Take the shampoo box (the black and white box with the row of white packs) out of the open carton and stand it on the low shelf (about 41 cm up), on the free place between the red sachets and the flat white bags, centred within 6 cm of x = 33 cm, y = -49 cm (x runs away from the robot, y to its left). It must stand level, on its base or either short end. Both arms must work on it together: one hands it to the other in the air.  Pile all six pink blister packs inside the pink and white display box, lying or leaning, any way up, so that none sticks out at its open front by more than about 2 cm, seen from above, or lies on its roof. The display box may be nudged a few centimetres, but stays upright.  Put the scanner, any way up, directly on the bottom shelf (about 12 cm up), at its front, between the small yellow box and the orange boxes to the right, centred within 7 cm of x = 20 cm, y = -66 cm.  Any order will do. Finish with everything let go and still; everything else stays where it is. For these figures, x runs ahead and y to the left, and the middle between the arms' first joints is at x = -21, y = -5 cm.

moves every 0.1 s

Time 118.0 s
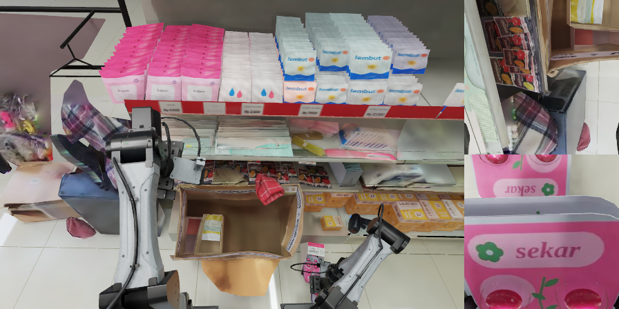C550 R605792302503600504599498484074 L465636345508591541490542410098

R499504505506498502490
R499504506506499502490
R499506506506499502490
R498506506506499502490
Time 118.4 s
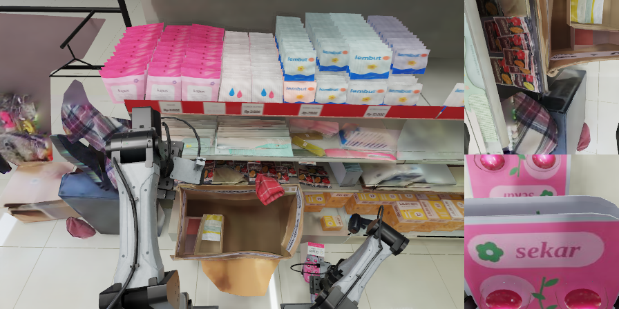C550 R605794302503600506599498484074 L465636345508591541490542410098

R497504505506499502490
R497501504505499502490
R498499504504498502490
R498498504504498502490
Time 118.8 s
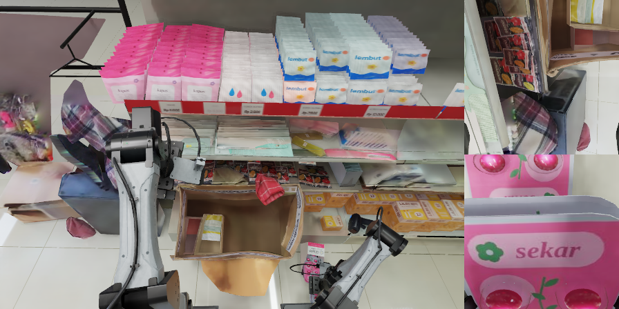C550 R605796303504600508599498484074 L465636345508591541490542410098

R498498504504498502490
R498498504504499502490
R497498503503499502490
R497498503503499503490
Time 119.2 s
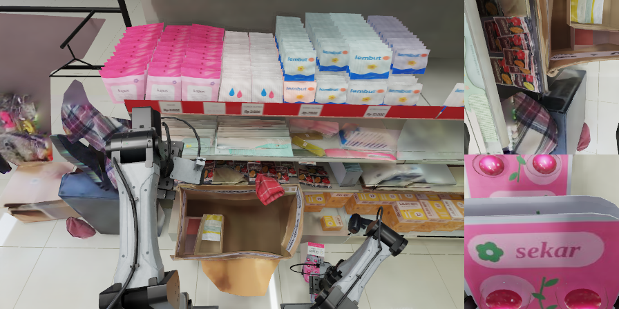C550 R605795303504600508599497485074 L465636345508591541490542410098

R497498502503499503490
R497498502503499503490
R496498502503499503490
R496498502503499503490
R496498502503499503490
R496498502503499503490
R496498502503499503490
R496498502503499503490
R497498502502499502490
R497498501
